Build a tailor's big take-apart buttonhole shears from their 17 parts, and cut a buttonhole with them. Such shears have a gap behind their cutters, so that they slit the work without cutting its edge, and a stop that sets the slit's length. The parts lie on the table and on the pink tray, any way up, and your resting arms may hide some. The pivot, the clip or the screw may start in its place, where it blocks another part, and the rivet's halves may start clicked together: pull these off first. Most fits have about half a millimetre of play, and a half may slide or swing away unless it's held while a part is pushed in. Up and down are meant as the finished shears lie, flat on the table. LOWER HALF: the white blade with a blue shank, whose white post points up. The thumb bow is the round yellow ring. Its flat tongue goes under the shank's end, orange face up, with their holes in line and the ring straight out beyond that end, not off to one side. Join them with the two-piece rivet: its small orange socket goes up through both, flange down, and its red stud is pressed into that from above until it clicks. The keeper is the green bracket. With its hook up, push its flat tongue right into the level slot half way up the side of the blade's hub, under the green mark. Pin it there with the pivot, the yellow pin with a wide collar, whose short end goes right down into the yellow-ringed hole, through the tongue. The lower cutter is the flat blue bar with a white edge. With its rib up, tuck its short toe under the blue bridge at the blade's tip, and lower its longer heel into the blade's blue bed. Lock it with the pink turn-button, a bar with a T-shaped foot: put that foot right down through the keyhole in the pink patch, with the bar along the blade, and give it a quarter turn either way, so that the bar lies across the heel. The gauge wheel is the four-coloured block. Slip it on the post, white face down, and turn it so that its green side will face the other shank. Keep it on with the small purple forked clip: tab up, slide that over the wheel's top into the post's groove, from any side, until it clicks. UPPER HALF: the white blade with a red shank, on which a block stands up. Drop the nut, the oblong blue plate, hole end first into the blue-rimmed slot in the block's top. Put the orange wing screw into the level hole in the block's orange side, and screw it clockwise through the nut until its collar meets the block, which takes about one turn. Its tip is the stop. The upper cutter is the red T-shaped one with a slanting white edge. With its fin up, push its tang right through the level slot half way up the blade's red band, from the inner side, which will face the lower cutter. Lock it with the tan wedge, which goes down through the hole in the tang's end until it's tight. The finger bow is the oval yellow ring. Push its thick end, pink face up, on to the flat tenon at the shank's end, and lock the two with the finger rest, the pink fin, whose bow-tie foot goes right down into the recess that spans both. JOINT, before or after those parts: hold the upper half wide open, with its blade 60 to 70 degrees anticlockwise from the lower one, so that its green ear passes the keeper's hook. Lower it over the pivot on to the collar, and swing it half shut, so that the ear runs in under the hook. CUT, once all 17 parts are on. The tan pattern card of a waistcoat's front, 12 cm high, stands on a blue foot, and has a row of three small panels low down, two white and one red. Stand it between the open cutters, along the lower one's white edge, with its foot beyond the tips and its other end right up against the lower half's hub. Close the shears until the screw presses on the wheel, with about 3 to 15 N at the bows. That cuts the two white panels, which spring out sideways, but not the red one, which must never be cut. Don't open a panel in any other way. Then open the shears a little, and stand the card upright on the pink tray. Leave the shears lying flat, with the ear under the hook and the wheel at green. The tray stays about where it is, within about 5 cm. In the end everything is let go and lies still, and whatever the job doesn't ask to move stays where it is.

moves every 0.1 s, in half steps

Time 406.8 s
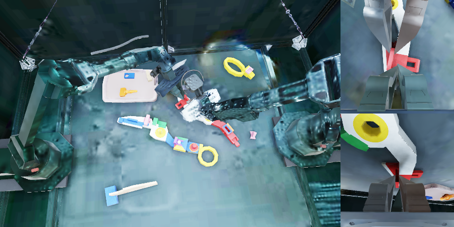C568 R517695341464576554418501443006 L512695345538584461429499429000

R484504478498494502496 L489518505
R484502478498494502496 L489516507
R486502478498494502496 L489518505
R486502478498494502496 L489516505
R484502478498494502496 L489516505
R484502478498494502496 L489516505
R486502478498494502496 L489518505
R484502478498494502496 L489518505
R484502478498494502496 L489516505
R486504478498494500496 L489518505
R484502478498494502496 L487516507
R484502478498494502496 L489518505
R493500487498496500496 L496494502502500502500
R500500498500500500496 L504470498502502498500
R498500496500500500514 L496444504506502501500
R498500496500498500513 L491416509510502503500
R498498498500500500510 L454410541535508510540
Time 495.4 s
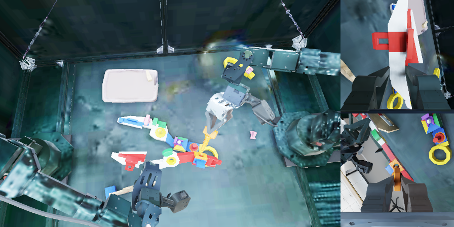C568 R526644293469571436555568549010 L482664276497566575530429564024

R497512488
R495514485
R497514486
R499510490
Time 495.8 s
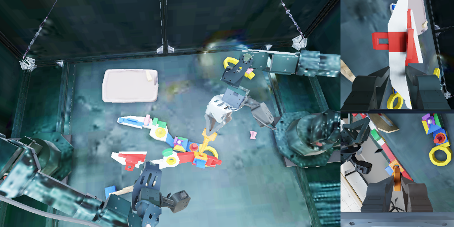C568 R526645292469571437554568550010 L482664276497566575530429564024

R499508494
R499508494
R499508494
R501506494
R501508494
R500506496
R499506494
R499506494
R499506494
R498506496
R499506494
R500506496
R498506496
R499506494
R498506496
R498506496
R501506494
R503508494502498496491
R501508494497506490491
R501508494494514481491
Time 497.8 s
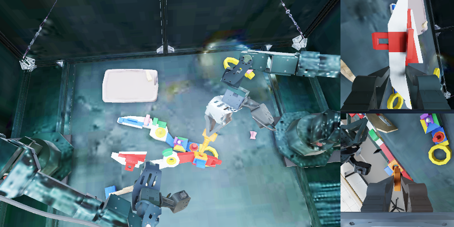C568 R526646292470572437556567549010 L482664276497566575530429564024

R499506494490520479491
R499506494490520477491
R497506494490522477491
R497504494490522479491
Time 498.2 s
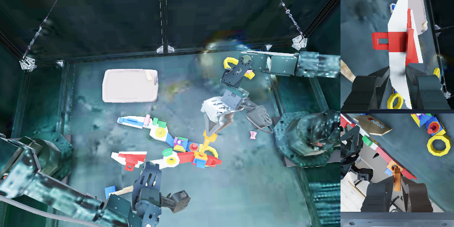C568 R526646292470572437573559534010 L482664276497566575530429564024

R497502494490520479491
R497502494490520479491
R497504494488522479491
R495504493488522479491
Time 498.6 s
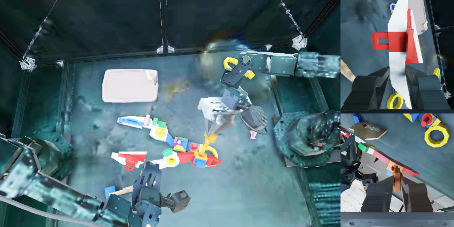C568 R526646291471572437584551519010 L482664276497566575530429564024

R495504493488522479491
R495504493490522479491
R495502493490520479491
R495502493490520479491
